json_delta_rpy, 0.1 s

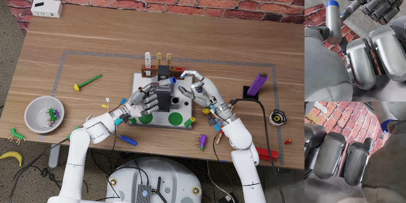R 496 -65 331, 7 99 10, -99 6 8, 34, tips -26 -142 240, -22 -183 240, -2 -142 143, 18 -144 136, 36 -150 126. L 496 12 306, 22 -69 69, 38 -59 -71, 19, tips -43 149 229, -44 177 230, -14 143 136, 7 145 130, 26 151 122. Camera -9 -10 1352, 38 4 -92, 10 -100 0

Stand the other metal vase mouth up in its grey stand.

{"right": {"position": {"x": 0.8, "y": 2.7, "z": 0.5}, "grip": 0.38}, "left": {"grip": 0.11}}
